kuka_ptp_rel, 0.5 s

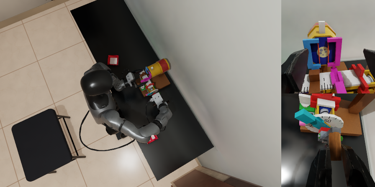R joints -88 -73 100 10 55 -17 44, 318 -108 141, 18 71 -69, 96 2 27, 16. L joints -27 40 -56 -42 -32 15 72, 291 48 189, 99 -9 6, -9 -100 0, 79. Camera 87 -322 1257, 12 25 -96, 90 -44 0

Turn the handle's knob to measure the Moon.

R: PTP_REL {A1 2.86, A2 8.99, A3 -1.33, A4 14.36, A5 1.30, A6 -3.65, A7 4.21}
R: GRIP(0.0)
L: GRIP(79.4)
